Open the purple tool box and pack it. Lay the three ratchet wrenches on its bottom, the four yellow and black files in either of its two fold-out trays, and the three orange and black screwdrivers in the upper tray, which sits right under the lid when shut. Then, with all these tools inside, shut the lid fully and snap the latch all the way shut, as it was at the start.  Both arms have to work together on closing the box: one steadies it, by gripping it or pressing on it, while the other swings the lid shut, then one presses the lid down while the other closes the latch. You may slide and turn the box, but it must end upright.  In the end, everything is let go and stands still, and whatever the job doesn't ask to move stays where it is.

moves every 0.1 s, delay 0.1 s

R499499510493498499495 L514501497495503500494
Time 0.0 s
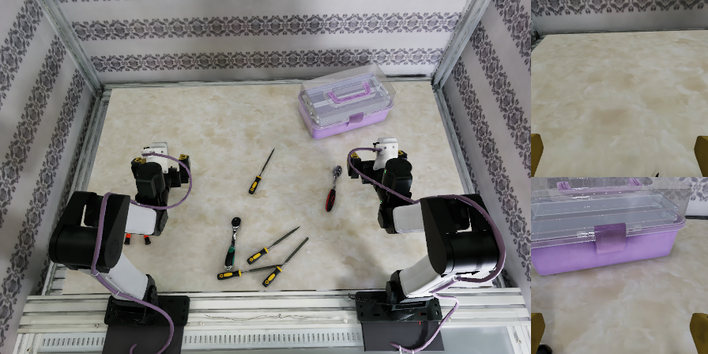C561 R562718392493533594600498508093 L418722389488534593599506511093

R498497520485496498495 L528503494490506501494
R497493530480493497492 L540502492486508501491
R497488533478492496494 L543496494486508501493
R498497527474491496491 L540497494484506502490
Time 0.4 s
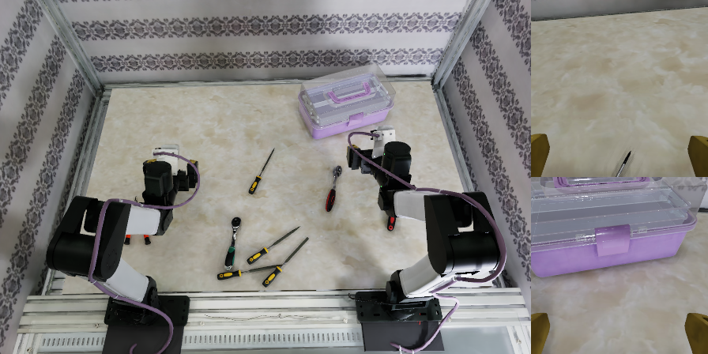C561 R561714401491544589599497512084 L429723387497545589600508500082

R496509522470491495494 L537502491482505503493
R497518519467490495492 L537506488481505503491
R497518516466490495494 L536506486481505503494
R498513516467490496491 L536504486481505503491
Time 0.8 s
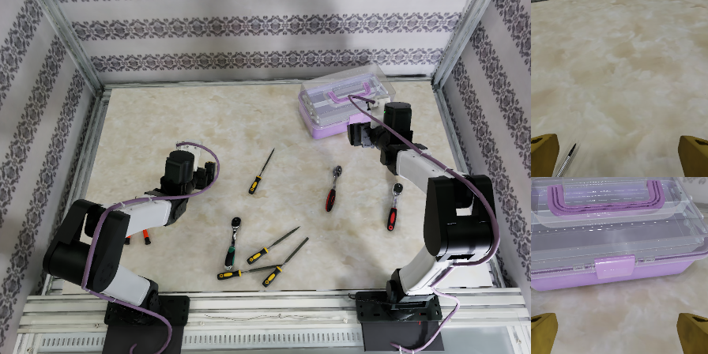C561 R560713413487564576598496520074 L443724385505559580599508488070

R499510515468491496494 L536503487482505503493
R498510513468491496492 L536506486481505504490
R499511510467491496494 L536512485479506504493
R500513498474493498500 L537514483478506505491
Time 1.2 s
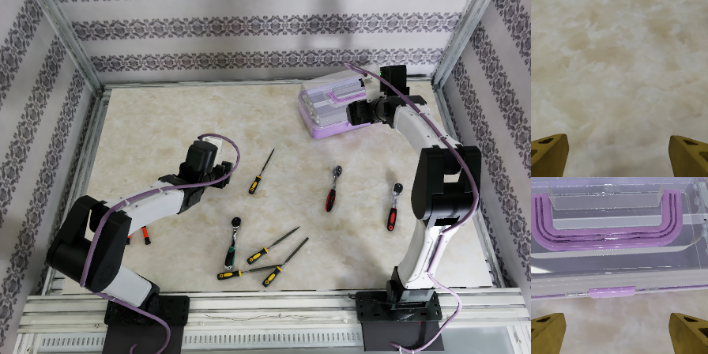C561 R559711424486579560596496527065 L455722384510569572598507480059

R501514485481495499500 L538513482478507504494
R502515476485497500500 L526510484483505503500
R502509484490498500500 L523510484484505502493
R502505491494498501500 L521510485485504503493
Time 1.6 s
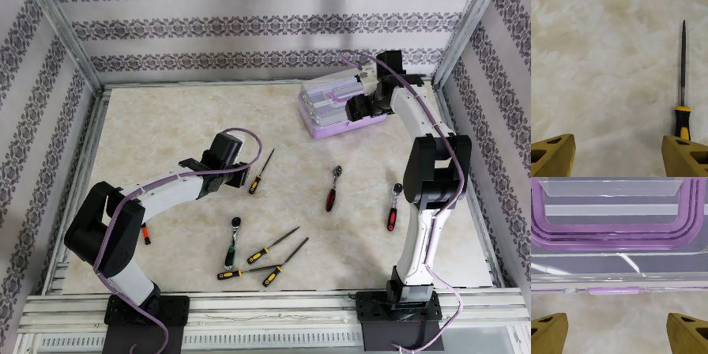C561 R558713423486588546595498531063 L467724382513579560596506472051

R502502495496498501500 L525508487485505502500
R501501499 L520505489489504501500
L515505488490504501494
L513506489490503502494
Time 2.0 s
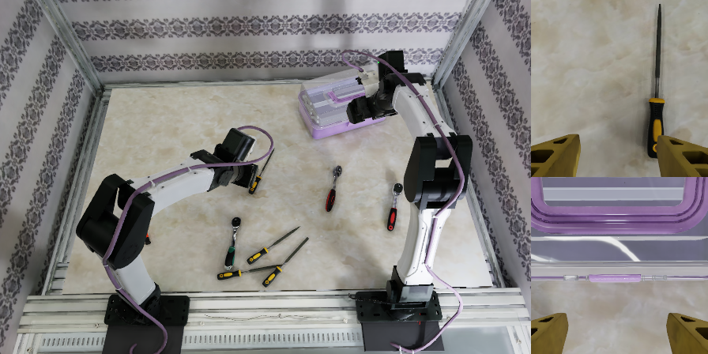C561 R559714422485589543595500532063 L473725380515585550594503467043

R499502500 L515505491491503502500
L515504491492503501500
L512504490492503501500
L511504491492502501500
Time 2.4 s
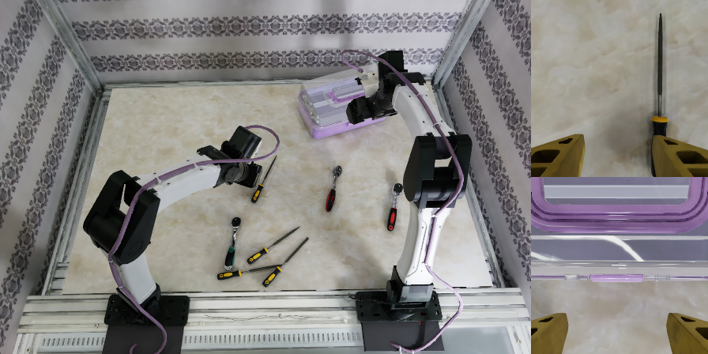C561 R559714421485590542594501533063 L476726379515588546593503464040

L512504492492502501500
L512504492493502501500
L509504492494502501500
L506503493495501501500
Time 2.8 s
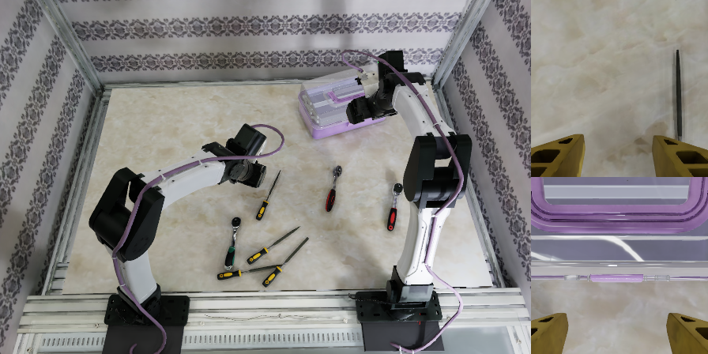C561 R559714421485590542594501533063 L479726379516589542593501463040

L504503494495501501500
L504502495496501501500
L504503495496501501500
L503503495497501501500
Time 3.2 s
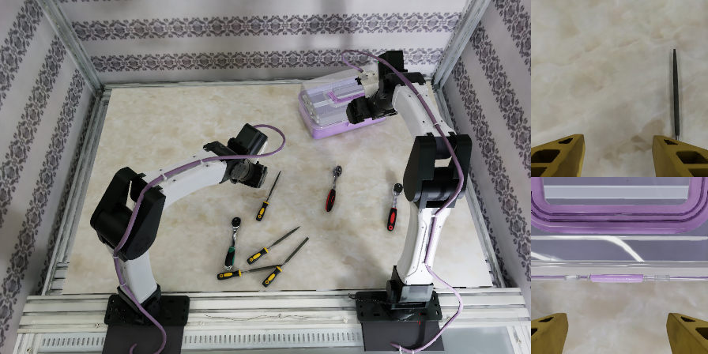C561 R559714421485590542594501533063 L479726378516590541593501462040

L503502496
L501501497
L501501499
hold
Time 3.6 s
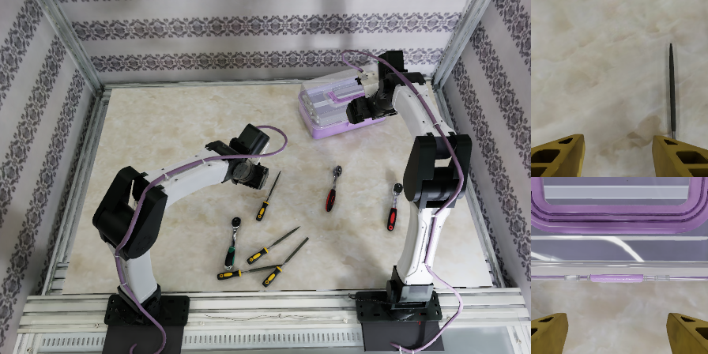C561 R559714421485590542594501533063 L480727377515591539592501461040

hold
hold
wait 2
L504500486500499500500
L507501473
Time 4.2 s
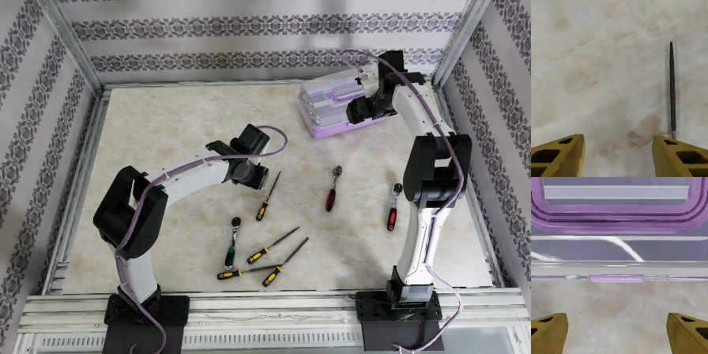C561 R559714421485590542594501533063 L481727377515591538592501462040

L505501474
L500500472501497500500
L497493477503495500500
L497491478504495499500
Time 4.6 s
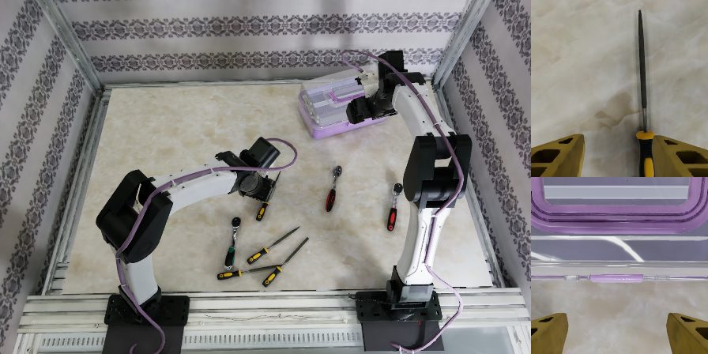C561 R559714421485590542594501533063 L485730368516593534592499460040

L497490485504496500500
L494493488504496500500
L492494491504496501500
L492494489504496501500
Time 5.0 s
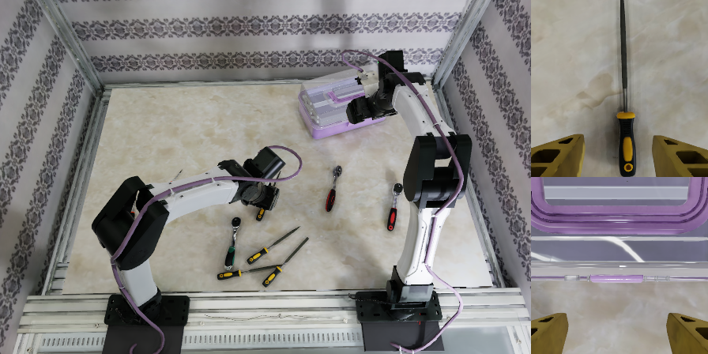C561 R559714422485590542594501533063 L487730362516592534592498461040

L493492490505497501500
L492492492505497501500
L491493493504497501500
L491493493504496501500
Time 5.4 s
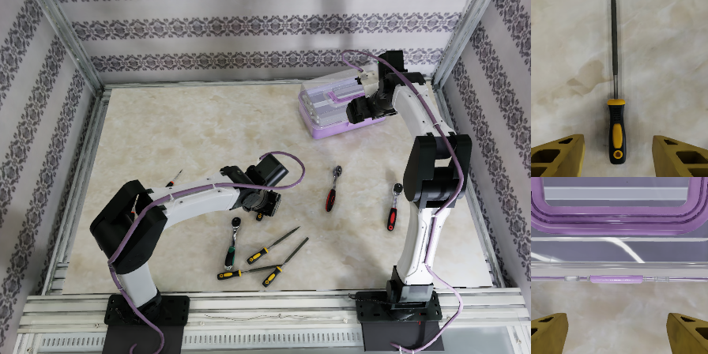C561 R559714422485589542594501533063 L489730359516592535592499462040

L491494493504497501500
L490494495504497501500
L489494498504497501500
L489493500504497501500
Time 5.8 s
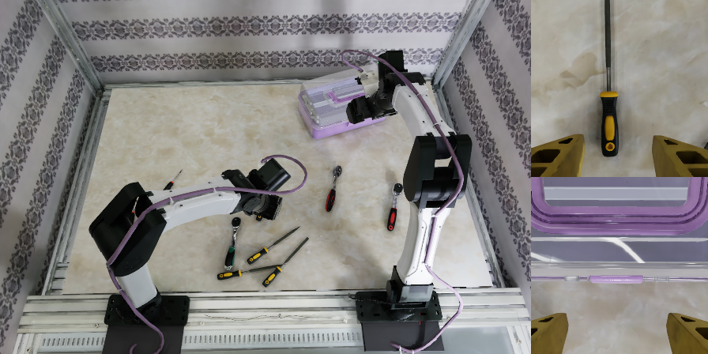C561 R559714422485589542594501533063 L489730356516592535593498462040

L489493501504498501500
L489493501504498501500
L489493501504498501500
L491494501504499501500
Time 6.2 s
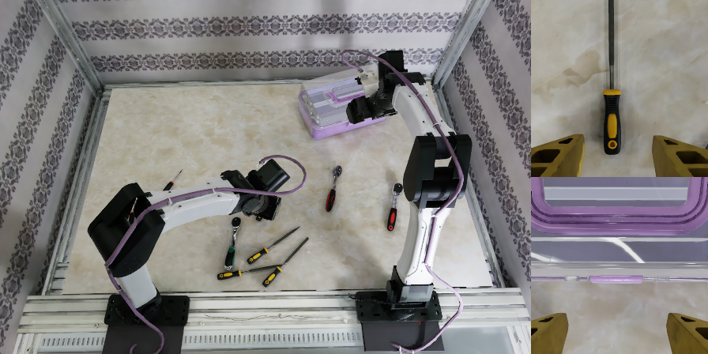C561 R559714422485589542594501533063 L488729356515592536593499463040

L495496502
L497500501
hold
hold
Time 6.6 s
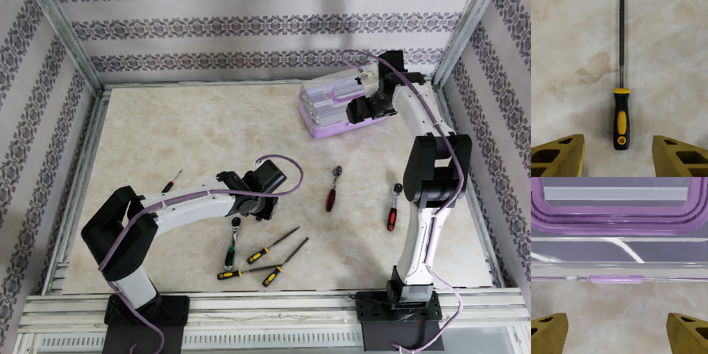C561 R559714422485589542594501533063 L487728356514591539593501464040

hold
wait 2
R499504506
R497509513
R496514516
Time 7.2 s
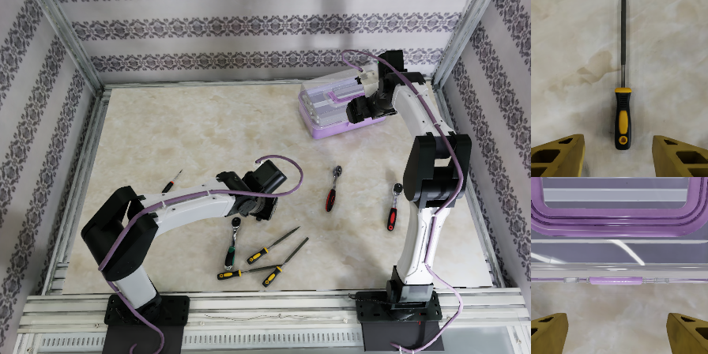C561 R559715424485589542594500533063 L486728356514591539594501465040

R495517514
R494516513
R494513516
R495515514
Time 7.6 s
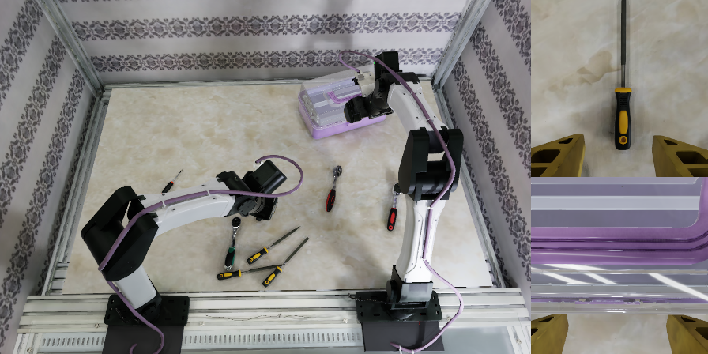C561 R558721427485590541594501533063 L486728356514591539594501465040

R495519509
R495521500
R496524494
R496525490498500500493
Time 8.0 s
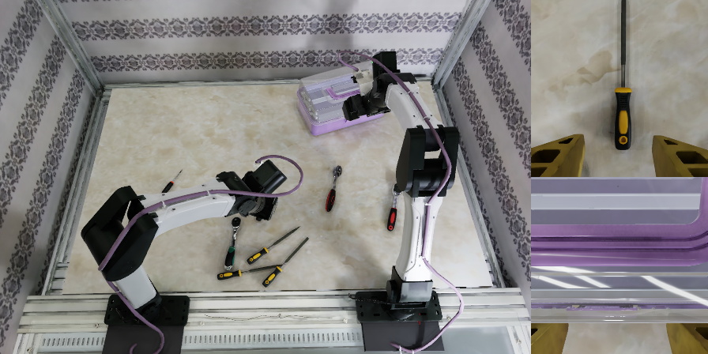C561 R558722432484588545594500533063 L486728356514591539594501465040

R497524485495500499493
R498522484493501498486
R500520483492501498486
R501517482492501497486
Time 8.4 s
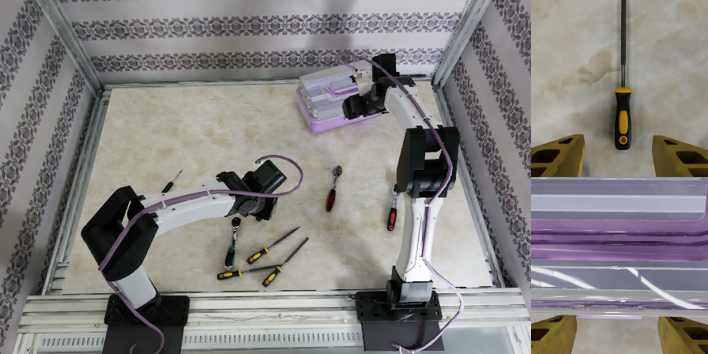C561 R556722433482586548594501534045 L486728356514591539594501465040

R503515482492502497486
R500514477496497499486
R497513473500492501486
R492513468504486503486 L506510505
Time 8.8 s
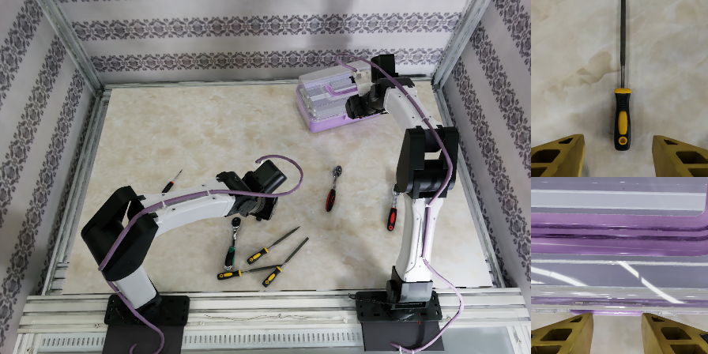C561 R557724431483586548594500534028 L486728356514591539594501465040

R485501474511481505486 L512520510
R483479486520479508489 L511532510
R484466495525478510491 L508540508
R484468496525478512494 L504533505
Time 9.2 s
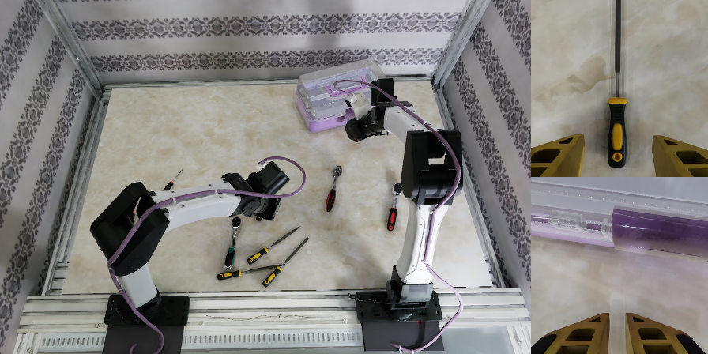C561 R554733421472585545588504548006 L488733358514591539593501465040

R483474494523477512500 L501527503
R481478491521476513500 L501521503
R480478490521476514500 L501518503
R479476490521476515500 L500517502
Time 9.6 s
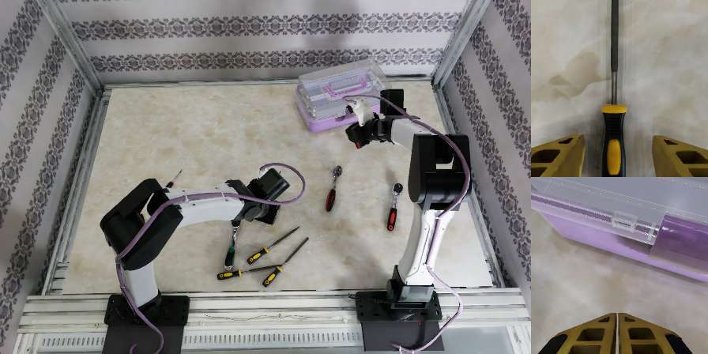C561 R551732419454573551577505563000 L489740358515591540593500464040

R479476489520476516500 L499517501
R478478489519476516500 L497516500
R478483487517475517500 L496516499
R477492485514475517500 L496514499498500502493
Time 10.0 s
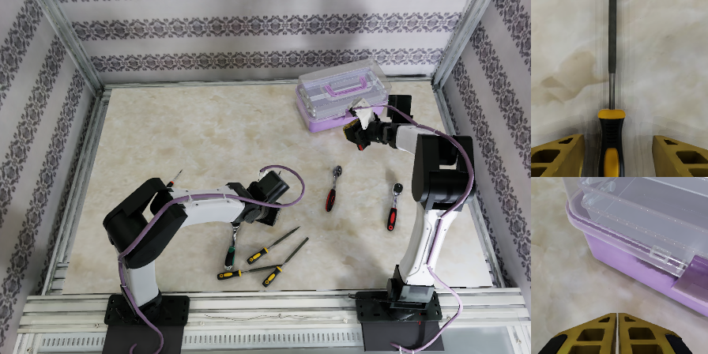C561 R546727419435556551563502578000 L489742359516590540593500464040

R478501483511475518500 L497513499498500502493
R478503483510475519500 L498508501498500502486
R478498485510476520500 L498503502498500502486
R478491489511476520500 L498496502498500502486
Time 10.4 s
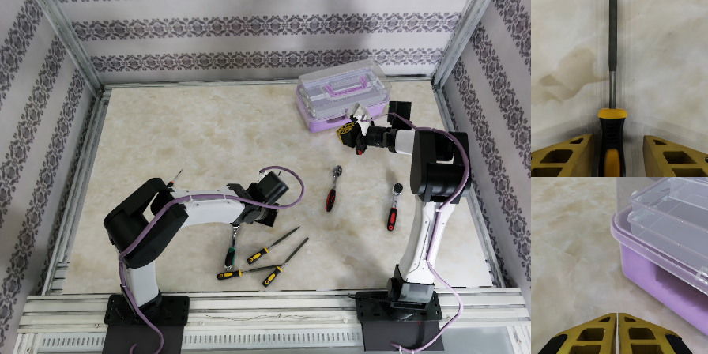C561 R541730416418540540545504589000 L489743359516590540593500464025

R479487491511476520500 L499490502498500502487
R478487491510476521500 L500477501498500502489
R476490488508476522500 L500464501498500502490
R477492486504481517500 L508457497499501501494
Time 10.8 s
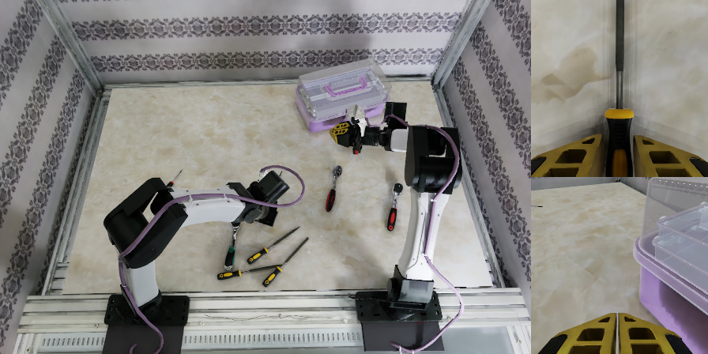C561 R536730417406522526527502596000 L489741358515591539593500464016

R480492486502487511500 L514456493499503500494
R485489488501491507500 L522470486498504501494
R491490490500493505500 L527484479497506503490
R498493491498495504540 L530494477497506503490
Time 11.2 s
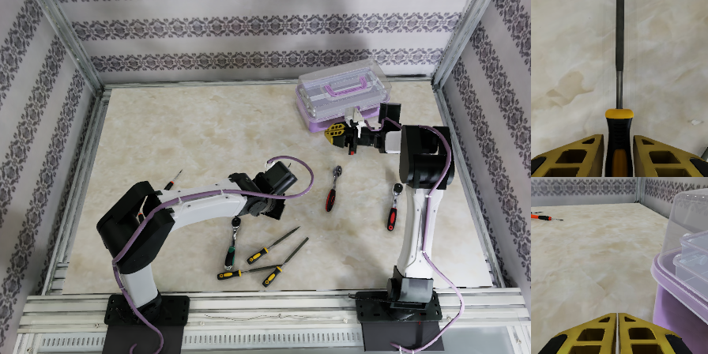C561 R532729415402513517517500598000 L495730358519590540592499460016

R502494491497496504540 L530502479497505504490
R505495490497496503540 L529509481497503505490
R507495488496496503529 L529510482497503505490
R520491487496497503520 L530508483498503504490
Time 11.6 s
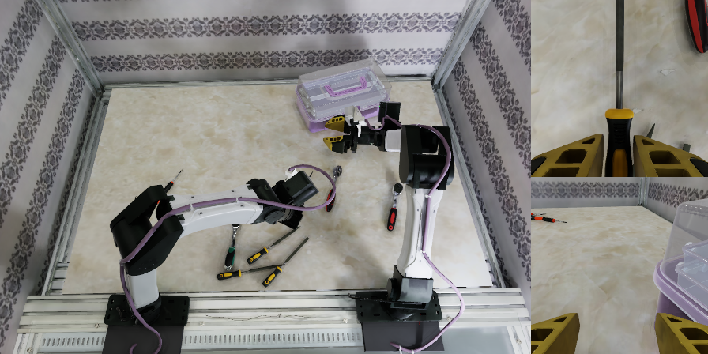C561 R532728415402512515515498599055 L507728351523590538587498451016

R532488485495499503506 L531506484499503504490
R531478483492505502500 L531506484499503504490
R522473477488509502500 L531507484499503504490
R503463474485513501500 L531508484499503505490
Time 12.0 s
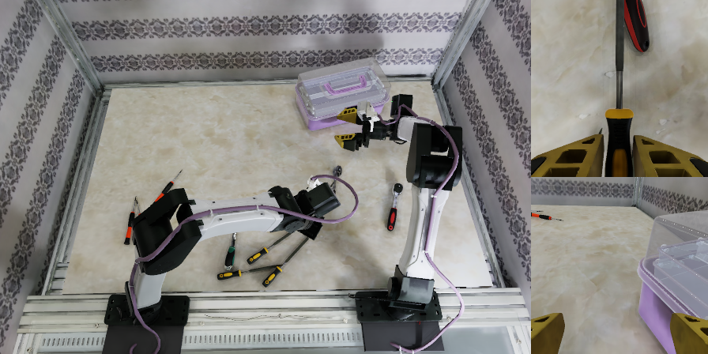C561 R542726414403513520520502598068 L521729344527590535583497444016

R492443488490517497500 L531508484499503505490
R488434499494521495500 L526515489499502505490
R485438502494523494500 L521522494500500505490
R484455500491525494500 L514530498499500506490
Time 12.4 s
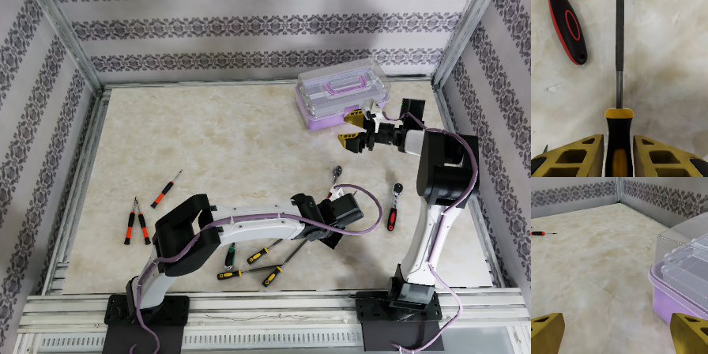C561 R541713410407519532534508594068 L532730340529590533579497439016

R486469499488527494500 L513533499500500505490
R488482497486529494496 L507530501500499504490
R490489497486529494500 L505525503
R492494496487530493500 L503517504
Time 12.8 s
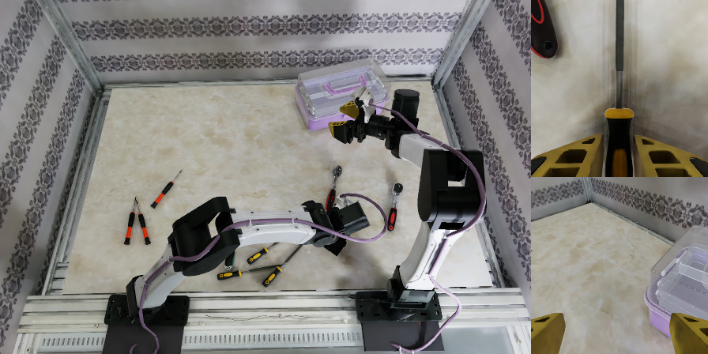C561 R534702410420531552557513581065 L534740339525592531578500438016

R493498495487530493500 L499514504
R495502492486531492500 L495514503501498501514
R497504491486531492500 L493511502501498502509
R499505491486532492500 L494504502501498501506
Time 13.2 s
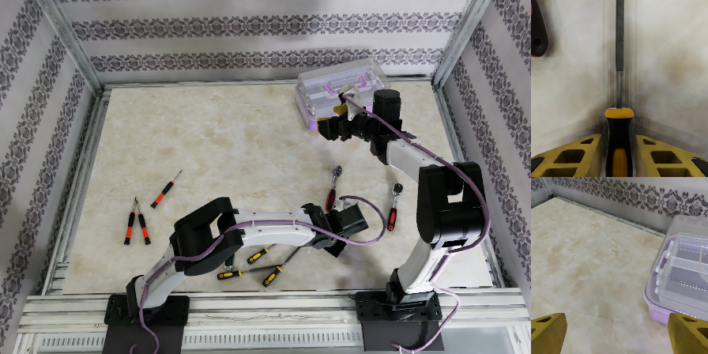C561 R529701410435541564574514566065 L534742339526591532578500438022

R501505490487532492500 L494500502
R502503490488533492495 L493488502
R503497492489533491495 L494474502
R503488495491533492500 L494464502
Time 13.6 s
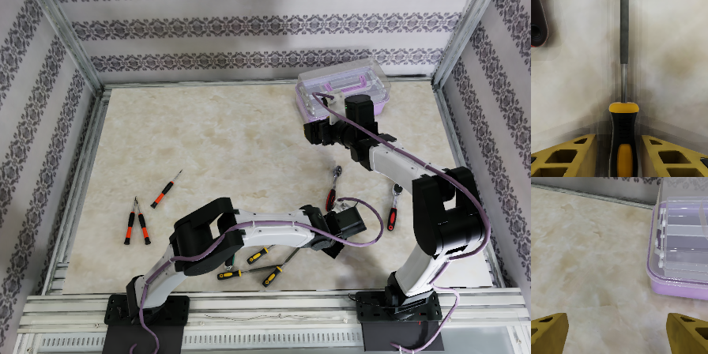C561 R523706407456556570589514544061 L533743338525592532578500438025

R504484496493532492500 L494457502
R509490496495526494500 L495463502
R512501494493522493500 L499466504
R512509493492519493500 L499469504
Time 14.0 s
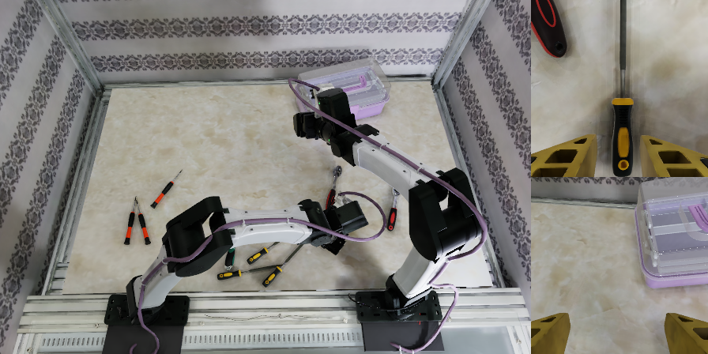C561 R519700407476561575597511522060 L533734338526591532578499438025

R509509494493517494500 L500471504
R506504493495515495500 L500474504
R505501493496513495500 L497479503500498503500
R506500494497511496500 L496483503500498503500
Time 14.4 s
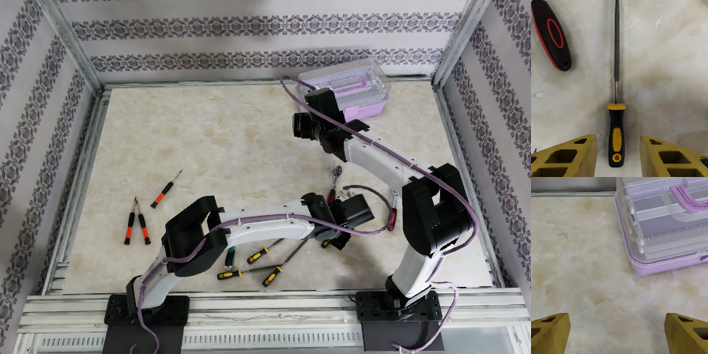C561 R520702406488567574599507509060 L535728339528590532578498438025

R507500495498509496500 L495488503500498503500
R505501494496511495500 L494491503500498503500
R502501494495514494500 L494493503500498503500
R499500493495516494500 L495493503500498503500
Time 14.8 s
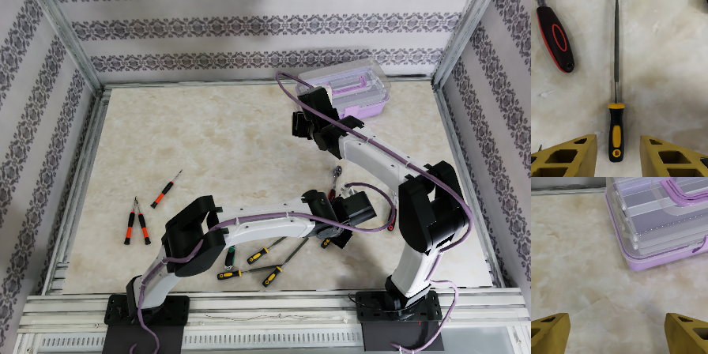C561 R520702406495569572600505501060 L535726339527591532578499438025

R502502491495515494500 L496493503
R508503490496512494500 L497493503
R512503491497509494500 L497496503
R512502492498507495500 L496500502
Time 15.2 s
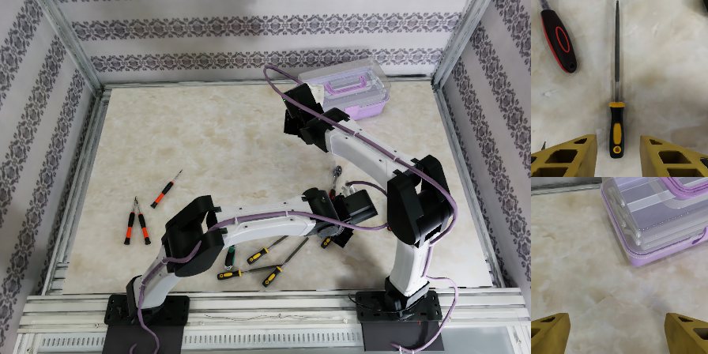C561 R517702406503572570600503492060 L535723339526591532578499438025

R509500494499505496500 L496502501
R507499496500504496500 L498503501
R507498496500503496500 L500502501
R505498497500503497500 L501502501
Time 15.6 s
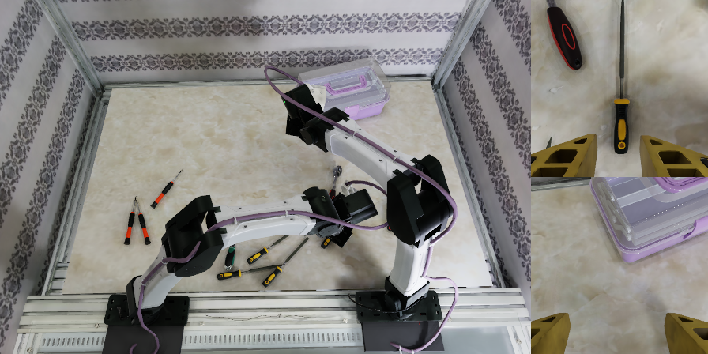C561 R519703405507572569599501489060 L534723339524591532579501438025

R503499497 L501502500
R502499499 L501502500
L501502500
L501502500
